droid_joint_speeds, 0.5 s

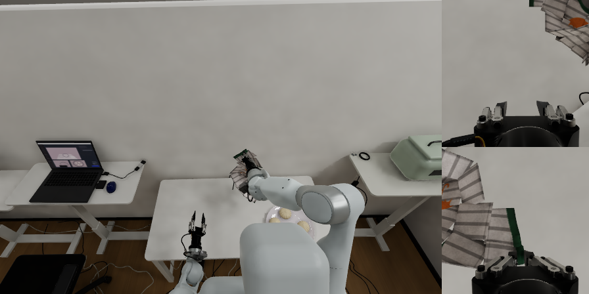R joints 88 89 -128 107 53 -34 14, 677 -50 529, 96 11 -27, 15 63 76, 12. L joints 87 -71 -19 -112 23 -5 -19, 481 210 247, 99 -6 9, 0 -81 -58, 51. Camera -82 76 1356, 70 0 -72, -2 -100 -2

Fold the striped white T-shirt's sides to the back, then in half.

[0.13, 0.01, 0.02, -0.15, -0.43, 0.19, -0.59, 1.00, -0.10, 0.00, 0.08, 0.05, 0.08, 0.05, -0.02, 0.43]
